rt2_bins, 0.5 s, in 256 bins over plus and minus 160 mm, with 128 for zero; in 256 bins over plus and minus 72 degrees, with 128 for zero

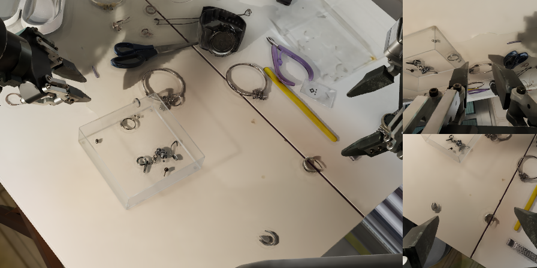R 359 -135 158, 16 44 -88, 94 -34 0, 88. L 479 171 56, 25 -61 -75, 97 20 15, 28. Camera -2 199 699, 52 -23 -82, -12 -97 20

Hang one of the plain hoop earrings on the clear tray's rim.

0 128 128 128 128 128 128 0 136 168 120 142 136 122 175
